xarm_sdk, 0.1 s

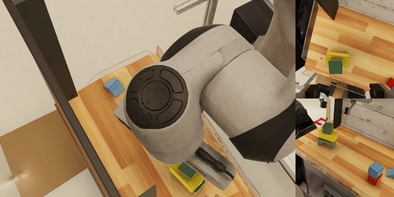R 276 56 155, -19 -1 -98, 35 -94 -6, 63. Camera 432 216 851, -20 -35 -91, -87 50 0
arm.set_servo_cartesian([275.8, 55.7, 154.8, -176.5, 10.6, 21.0])
arm.set_gripper_position(683)

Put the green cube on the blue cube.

arm.set_servo_cartesian([265.5, 78.2, 113.5, -180.1, 9.2, 21.4])
arm.set_gripper_position(661)
